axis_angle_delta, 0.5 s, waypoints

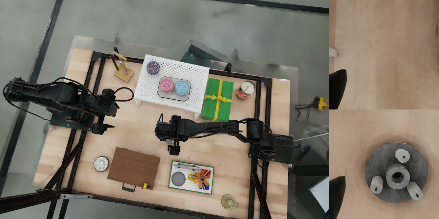R -29 -17 52, -2 17 -99, 100 10 0, 78. L -7 243 219, -1 -47 -88, -100 3 0, 79. Camera -198 -5 1147, 27 4 -96, 16 -99 0

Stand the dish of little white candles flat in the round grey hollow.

right position: 0.3 0.1 -3.6; rotation: 0.72 -0.11 0.69 0.6; gripper: 7.9
left rotation: 0.50 -0.44 -0.75 0.1; gripper: 7.9
